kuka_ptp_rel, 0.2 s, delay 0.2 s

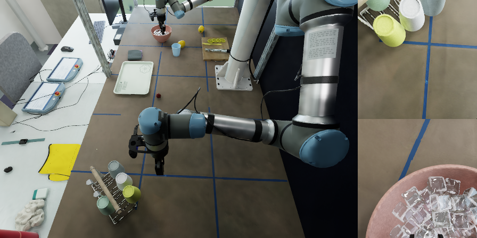R joints 60 -71 87 -79 126 17, 583 -476 93, 0 0 -100, 38 -92 0, 33. L joints -93 -88 -99 -80 -136 0, 466 824 272, -1 0 -100, 5 -100 0, 88. Camera 380 1114 1011, 2 -57 -82, -100 -3 -1

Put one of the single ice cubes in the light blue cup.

R: GRIP(0.0)
